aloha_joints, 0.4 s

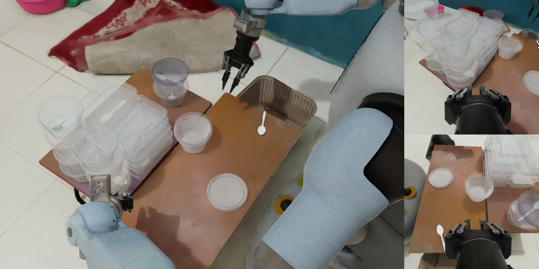R joints -26 41 -15 88 -2 -19 -68, 449 -177 138, 4 46 -89, 100 -1 4, 25. L joints 31 -24 21 -85 -38 16 37, 484 289 137, 36 -53 -77, -82 -57 0, 19. Camera 16 616 1143, 32 -49 -81, -83 -56 0
[0.547, -0.416, 0.365, -1.481, -0.665, 0.281, 0.654, 0.18, -0.462, 0.724, -0.266, 1.541, -0.037, -0.327, -1.181, 0.24]

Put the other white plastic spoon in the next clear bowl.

[0.547, -0.416, 0.365, -1.481, -0.665, 0.281, 0.654, 0.18, -0.486, 0.681, -0.370, 1.628, -0.183, -0.302, -1.184, 0.25]
